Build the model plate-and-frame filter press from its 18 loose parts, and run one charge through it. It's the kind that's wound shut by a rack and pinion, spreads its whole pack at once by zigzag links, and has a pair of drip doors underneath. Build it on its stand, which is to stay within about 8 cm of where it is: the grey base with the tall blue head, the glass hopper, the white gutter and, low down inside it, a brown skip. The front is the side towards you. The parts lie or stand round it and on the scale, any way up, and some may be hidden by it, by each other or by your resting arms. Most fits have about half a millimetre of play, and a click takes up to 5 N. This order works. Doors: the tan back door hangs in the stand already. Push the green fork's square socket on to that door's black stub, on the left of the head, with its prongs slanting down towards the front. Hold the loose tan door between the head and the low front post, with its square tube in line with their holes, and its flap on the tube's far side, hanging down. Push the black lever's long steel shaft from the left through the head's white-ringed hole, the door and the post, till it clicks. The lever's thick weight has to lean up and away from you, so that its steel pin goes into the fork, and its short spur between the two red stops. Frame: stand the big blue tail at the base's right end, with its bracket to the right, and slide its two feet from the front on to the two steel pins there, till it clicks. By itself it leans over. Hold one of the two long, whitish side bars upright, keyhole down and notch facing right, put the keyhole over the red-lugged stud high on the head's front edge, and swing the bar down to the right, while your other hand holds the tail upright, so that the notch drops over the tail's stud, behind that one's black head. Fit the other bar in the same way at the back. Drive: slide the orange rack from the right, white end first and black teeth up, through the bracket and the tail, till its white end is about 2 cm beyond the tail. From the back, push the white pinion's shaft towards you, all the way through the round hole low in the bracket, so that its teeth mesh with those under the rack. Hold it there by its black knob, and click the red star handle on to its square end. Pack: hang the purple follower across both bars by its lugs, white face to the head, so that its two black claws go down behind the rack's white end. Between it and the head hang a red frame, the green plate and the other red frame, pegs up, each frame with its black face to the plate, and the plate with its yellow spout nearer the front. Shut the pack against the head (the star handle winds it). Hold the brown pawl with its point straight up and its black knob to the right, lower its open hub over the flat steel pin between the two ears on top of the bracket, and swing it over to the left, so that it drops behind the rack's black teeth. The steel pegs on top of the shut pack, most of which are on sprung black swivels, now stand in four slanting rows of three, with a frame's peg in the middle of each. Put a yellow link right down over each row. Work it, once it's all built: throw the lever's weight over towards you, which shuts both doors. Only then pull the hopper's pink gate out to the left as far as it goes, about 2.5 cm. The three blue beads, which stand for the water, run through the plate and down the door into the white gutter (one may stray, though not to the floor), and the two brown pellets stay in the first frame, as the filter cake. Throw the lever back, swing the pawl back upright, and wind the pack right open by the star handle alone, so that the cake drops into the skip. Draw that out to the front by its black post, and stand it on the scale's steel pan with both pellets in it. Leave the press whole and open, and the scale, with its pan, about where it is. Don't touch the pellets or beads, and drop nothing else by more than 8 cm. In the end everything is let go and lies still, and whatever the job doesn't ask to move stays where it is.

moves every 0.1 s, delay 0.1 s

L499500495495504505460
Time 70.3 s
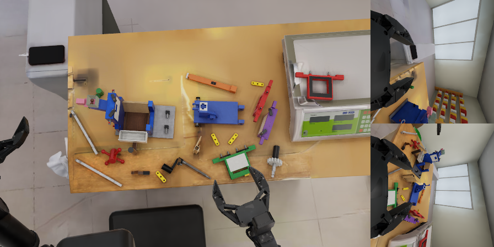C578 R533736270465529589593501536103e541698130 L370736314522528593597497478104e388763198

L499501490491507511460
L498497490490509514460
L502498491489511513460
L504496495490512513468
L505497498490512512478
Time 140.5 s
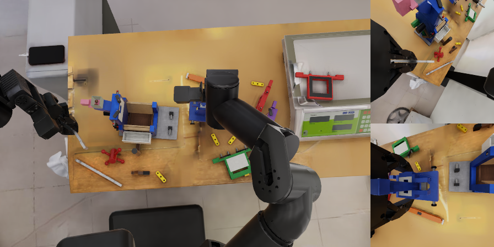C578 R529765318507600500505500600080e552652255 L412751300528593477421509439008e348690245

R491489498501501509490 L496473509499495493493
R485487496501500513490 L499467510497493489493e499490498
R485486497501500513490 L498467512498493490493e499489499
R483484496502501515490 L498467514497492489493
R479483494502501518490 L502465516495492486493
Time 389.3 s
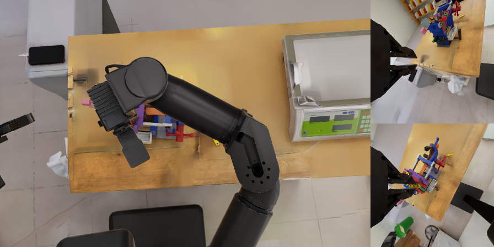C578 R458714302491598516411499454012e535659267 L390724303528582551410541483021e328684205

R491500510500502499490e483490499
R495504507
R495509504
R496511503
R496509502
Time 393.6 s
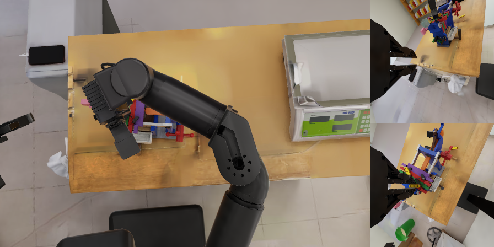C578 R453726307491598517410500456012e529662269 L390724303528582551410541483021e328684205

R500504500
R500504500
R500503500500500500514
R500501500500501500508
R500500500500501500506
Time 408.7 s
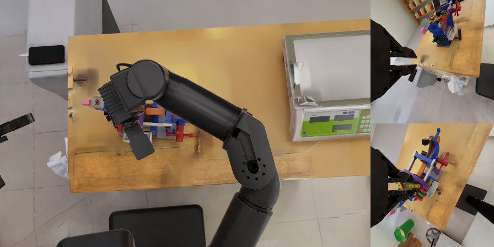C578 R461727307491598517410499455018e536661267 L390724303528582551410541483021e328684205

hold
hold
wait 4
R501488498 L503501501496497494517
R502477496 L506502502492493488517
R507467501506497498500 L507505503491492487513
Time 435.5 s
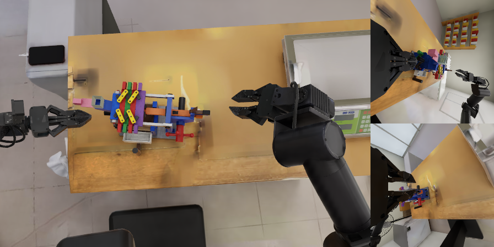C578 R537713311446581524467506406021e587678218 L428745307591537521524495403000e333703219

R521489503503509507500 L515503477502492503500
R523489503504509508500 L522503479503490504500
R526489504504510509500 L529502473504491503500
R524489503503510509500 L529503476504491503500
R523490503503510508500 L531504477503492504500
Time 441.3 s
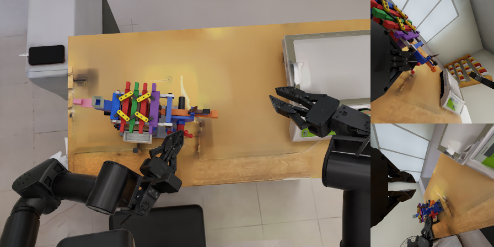C578 R560703314438557554434500425021e590694206 L498739296543534584569548445000e397739249

L506499499
L506500499
L507502499
L508503498
L508504497e503497503
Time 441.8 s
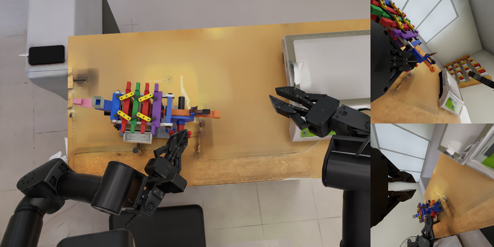C578 R560703314438557554434500425021e590694206 L501739297542533584569548446000e400739250

L506504497e500497503
L503504497
L502504497
L501504497
L501504497
L501504497
L501504497
L501504497
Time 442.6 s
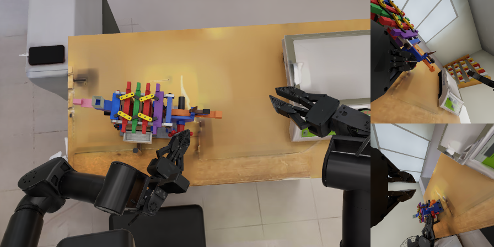C578 R560703314438557554434500425021e590694206 L503739296542533584570548446000e401738250

L501503498
L501503499
hold
hold
hold
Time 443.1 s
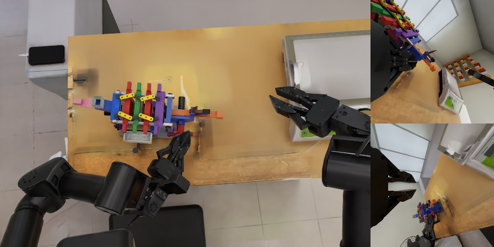C578 R560703314438557554434500425021e590693206 L503740296543534584569548445000e401738250

R495492498494505503512 L494496490
R489484496488509506512 L489492480
R486482496489509504510 L481483483496501497500
R489488497491508503505 L474475493492500494500
R489492496491507504500 L468470501492498493500
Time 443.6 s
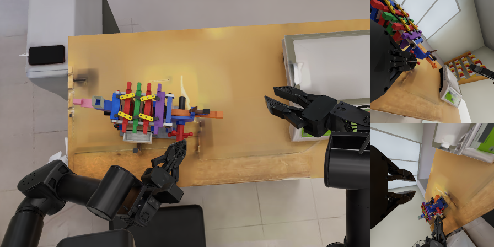C578 R556699313440560553426484434032e590687210 L499737288546538580568544441000e398738249

R494494498495504502500 L479479502496498495500e465463524
R494495498495505502500 L474480509499497497500e463465519
R490497496493507503500 L468481506496499497500
R489495496492507503500 L463477508494499496500
R494496497495505502500 L473481508497498496500
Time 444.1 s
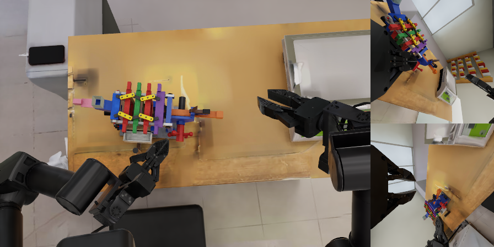C578 R550697310442563551421472446033e589680213 L486729287549546574571529435000e382727254

R494497497494505503500 L473482509497497496500e464475499
R490499496492507504500 L469484505494499496500e456470496
R489499496492508503500 L460479511496498497500
R494501497494505502500 L471483510499497498500
R494501497494506502500 L472485509498497498500
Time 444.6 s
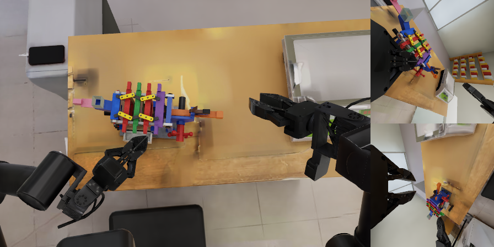C578 R545695308444566550418461459033e588676216 L472723289552551569572517433000e364717251

R490501496492508503500 L469485506496499497500e463477482
R491502496491508504500 L461481511496497497500e458474476
R494504498494505502500 L469485510499497499500
R493504497494506502500 L471486510499497499500
R488502495493508503500 L468487508497499498500
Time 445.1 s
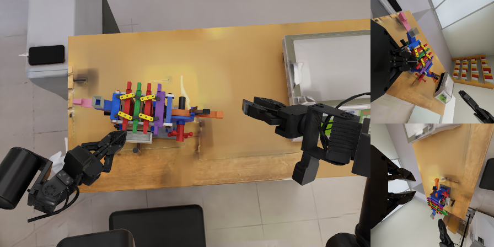C578 R541695307446569549416453473033e587675217 L459718290553554565573509433000e350709243

R489505494492508503500 L461484512497497498500
R491505495494505502500 L470488510498497499500
R490505495494505502500 L471489509499498499500
R488504494493507503500 L467488507498499499500
R486505493492508503500 L460487510498497499500
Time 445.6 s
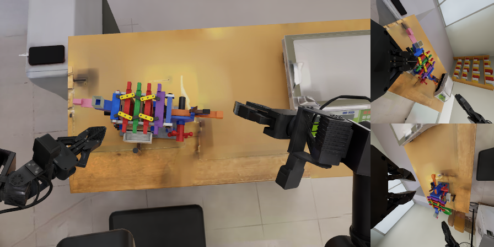C578 R536696304449572547416446491033e588679215 L445713292555557561573501432000e340704232

R489503495495505502500 L472490509499497500500
R489503495495505502500 L471491509
R488504495493507503500 L468489507
R485505493493508504500 L460487511502497500500
R489503495496505502500 L471492508
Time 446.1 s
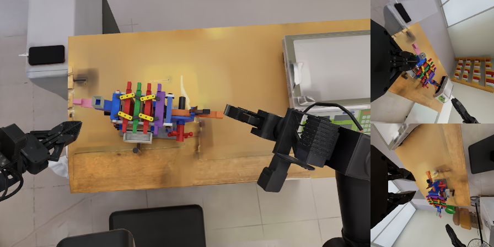C578 R530697302451575545419442509033e589685214 L430708295555558560574499433000e333699221

R488502494496505502500 L471493508
R487503494494508503500 L467492508
R485504493493508503500e501502494 L460489511
R489503494495505502500e501497495 L471493508
R489507494494505502500 L471495507
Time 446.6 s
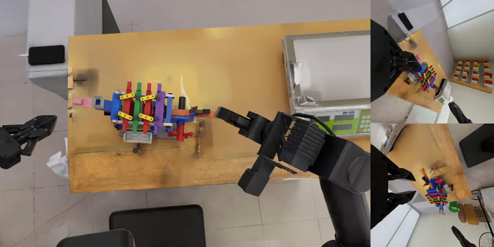C578 R524698300453576544425439525033e590689212 L415705298555558560575499433000e329695211

R487508494493508503500 L467494507
R485506493493509502500 L459493510
R489504494495505501500 L472496507
R489504494495505502500 L472502507
R487506495494508503500 L467505507
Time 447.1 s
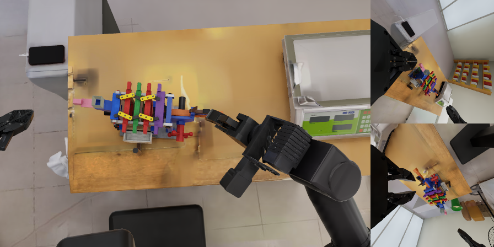C578 R519700297455579542431440541033e590689210 L401702301555557561575499433000e327693203

R484507493493509502500 L461508509
R489504494496505501500 L479506505
R486506493494507502500 L494500503e499499494
R481508492491513504500 L499498501e498491492
R476510490490515503500 L497501501
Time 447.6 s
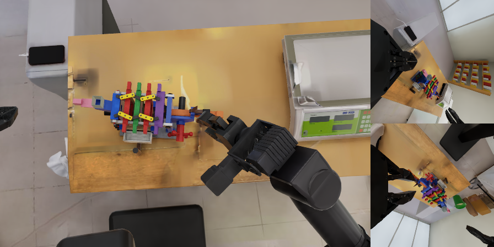C578 R512703295458582539443442559033e590688211 L391703303555557561575499434000e328697201

R476510490490515503500 L499500501
R476511490491514503500 L499498501
R476511490491515502500 L498498501
R477512490491515502500 L498499501
R478511491492515502500 L498499502e499495496
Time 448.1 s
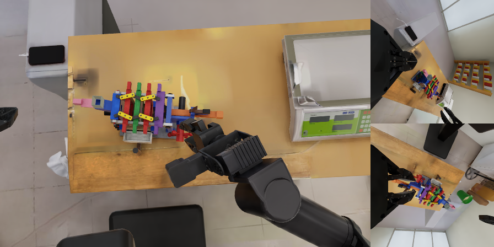C578 R501709290462586535469453582033e588678216 L391704303555558561575499434000e327696200

R478512492492515502500 L499498502e499493495
R478512493492516501500e480466530
R479513493492516501500e476470534
R477514493492515502500 L499498501
R478514495492516501500 L499498501
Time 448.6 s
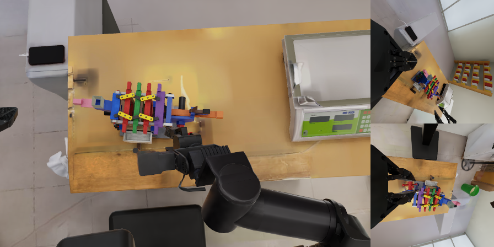C578 R490716285467589531498466594033e579661229 L391704303554558561575499434000e327695199

R479513496492516501500
R479515496492516502500
R480517497492517502500
R481519497492518501500
R482520498492518501500
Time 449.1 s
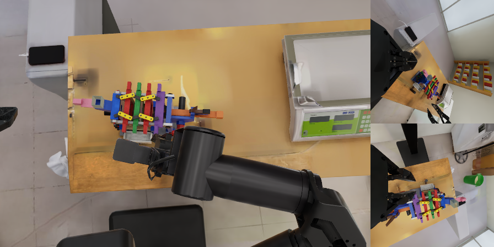C578 R478723282472592527529481594033e566650240 L391704303554558561575499434000e327695199

R483522498493518500500
R484523498493518500500 Le499495497
R485525499493518500500 Le499495497
R486527500493518500500
R489527500494516500500
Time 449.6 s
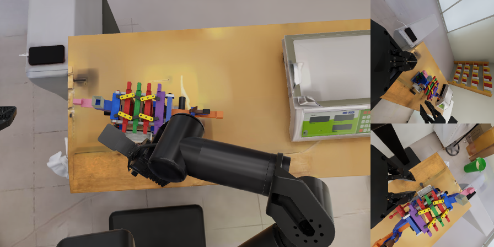C578 R468733280478595523558494581033e555644246 L390704304554557562576500435000e327694198

R492524501495513499500e488508516
R494521500496510499500e491510515
R494516500497507500500
R497513500498504500500
R499512500
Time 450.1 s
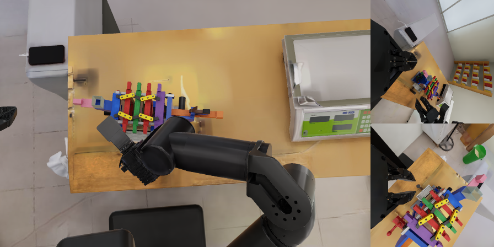C578 R464742281482596520573499568033e549646252 L390704303554558562575500434000e327694198

R500511501
R500509500499501499500
R499508500
R499508501
R500508502500501500500
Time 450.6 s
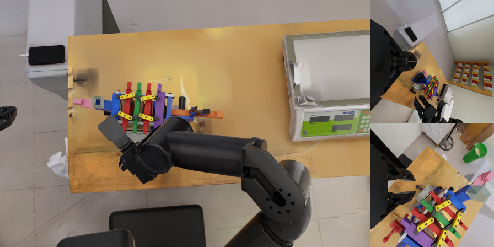C578 R463746282482596520574500567033e548648254 L390704303554558562575500434000e327694198

R500507501
R501505499
R501503499
hold
hold
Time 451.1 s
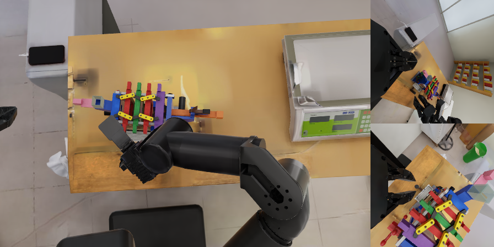C578 R463748282482596520575500566033e547649255 L390704303554558562575500434000e327694198

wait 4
R499508502
R498515504
R498517503
R498513502
R498510501
R498508501
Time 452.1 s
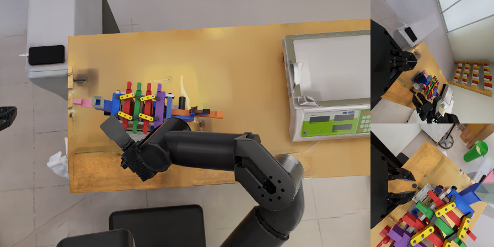C578 R463754284483596520575500566033e546651258 L390704303554558562575500434000e327694198

R498507501
R498507501
R498504500
R499504500
R498505501
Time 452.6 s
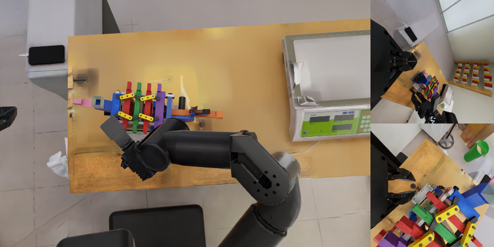C578 R462757284483596520575500566033e545653260 L390704303554558562575500434000e327694198

R499505501
R499502500499501500466
R499500501500501500467
R499500501500500500475e501504502
R500500501500500500483e502504502
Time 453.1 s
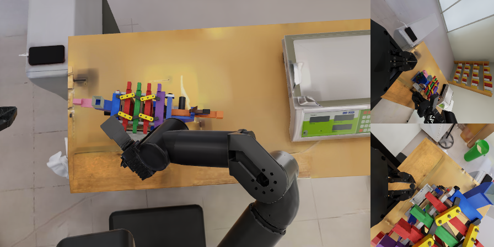C578 R462759284483597520575500566018e544654260 L390704303554558562575500434000e327694198

R500500501500500500483
R500500501500500500483
R500499501
R500500501
R500500501
hold
R499499498
R499499495
R499499493
R499499492
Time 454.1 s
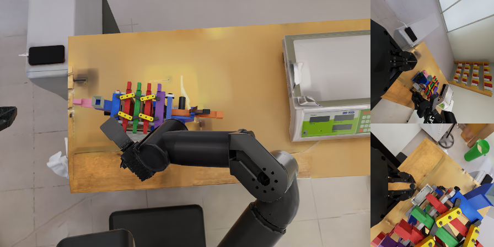C578 R462759283483597520575499566018e544654260 L390704303554558562575500434000e327694198

R499499483
R498499475
R498499471
R498498472e506506500
R497498472e505507501
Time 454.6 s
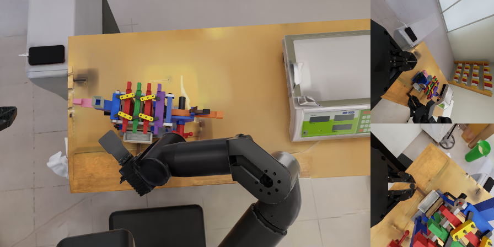C578 R461759274484597520575499566018e545654260 L390704303554558562575500434000e327694198

R496499471
R497499471
R497499471
R497500473
R498500477e500510505
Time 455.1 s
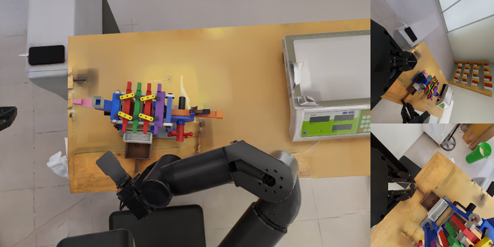C578 R460759260483597520576500566018e546656261 L390704303554558562575500434000e327694198

R499499482e501512505
R498499489
R498499492
R498499492
R499499490
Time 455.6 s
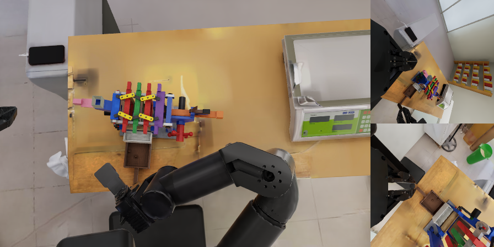C578 R460759254483597520575500566018e545659262 L390704303554558562575500434000e327694198

R499499492e501508503
R499499493e501510504
R498500493
R498499493
R499499495
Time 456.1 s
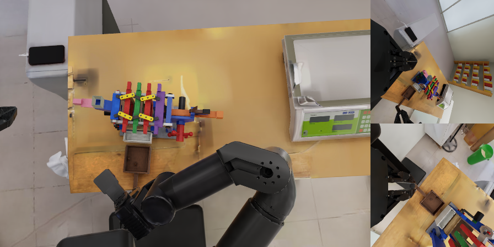C578 R460759249483597519575500566018e545661264 L390704303554558562575500434000e327694198

R499499497
Re502506501
Re502506501
hold
hold
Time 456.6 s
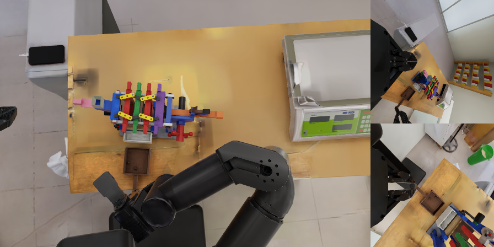C578 R460759248483597519575500566018e545663264 L390704303554558562575500434000e327694198

hold
hold
hold
hold
hold
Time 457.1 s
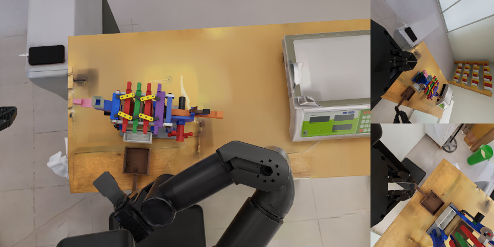C578 R459759248483597519575500566018e546663264 L390704303554558562575500434000e327694198

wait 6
R512500500
R524500499
R531500498
R531500498e542515477
R532499499e544520472
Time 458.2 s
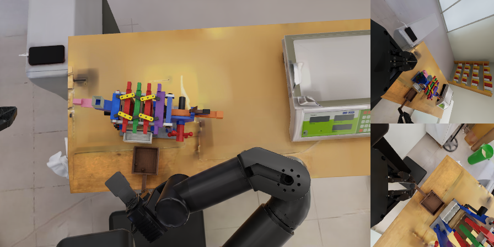C578 R469758249483597520575499567018e556665258 L390704303554558562575500434000e327694198

R532500499
R534499501
R535499502
R535498503
R535497504e532528452
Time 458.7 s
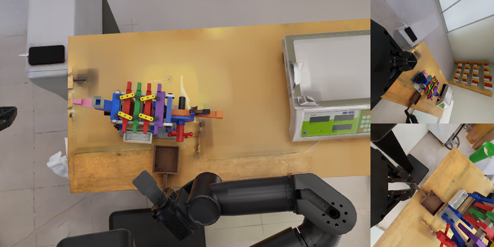C578 R486758249484597520574499567018e577673240 L390704303554558562575500434000e327694198

R521498504e519521469
R521498504
R529498503
R522497505
R523496506
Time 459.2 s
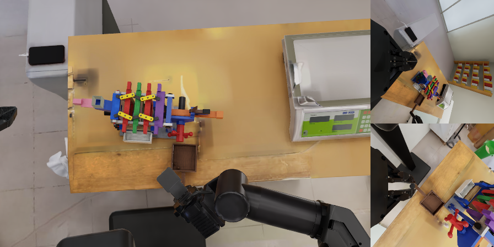C578 R500757251484597519575499567018e587684222 L390704303554558562575500434000e327694198

R530495505
R525495506
R524494506
R530494506
R528494507
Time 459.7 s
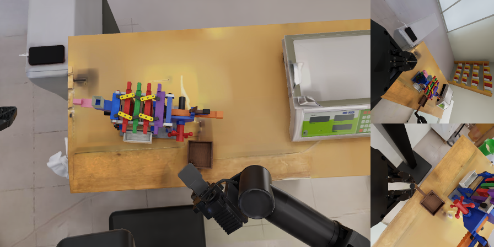C578 R514755253484597519574500567018e590690209 L390704303554558562575500434000e327694198

R527492507
R530491507e500501482
R529491507e500499484
R531490506
R531488506
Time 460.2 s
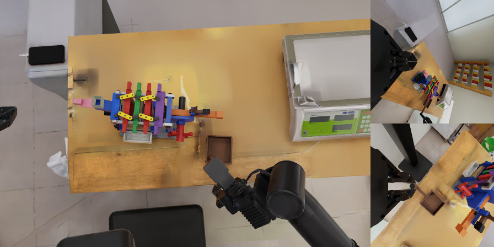C578 R529751257483597520575500566018e590692199 L390704303554558562575500434000e327694198

R536486506e497465466
R539484505499501499490e495472468
R540481505499502499490e495479472
R539480506e495486476
R523488503500502499490
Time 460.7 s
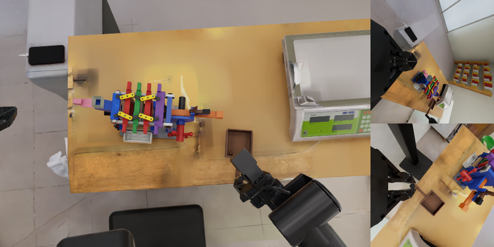C578 R546744261483596520576500565018e589682187 L390704303554558562575500434000e327694198

R525485504500504500490
R539476510499507501490
R547469514500511500490e492468488
R546470514499512500490e491461494
R549470515498514500490
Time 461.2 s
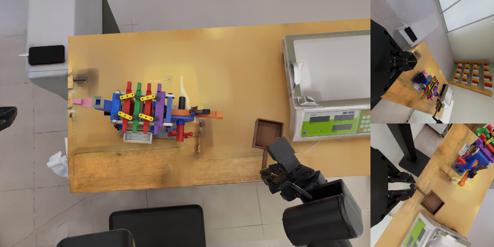C578 R564732267486596523584500555018e587675182 L390704303554558562575500434000e327694198

R546471518498515500490
R536476519499512501490
R526482519499509501490e495476517
R524485518499509501490e494473517
R520489512499507499490
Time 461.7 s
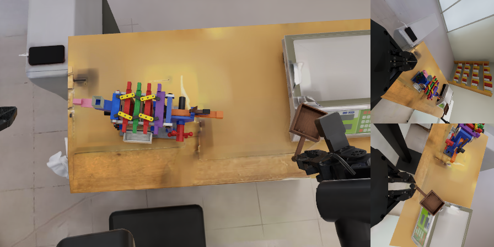C578 R584719276490596524594501535018e585664188 L390704303554558562575500434000e327694198

R516492515499507500490
R518490522499508501490
R519489527499508501490e493480529
R512494518499505501490e491478518
R513497520499505499490
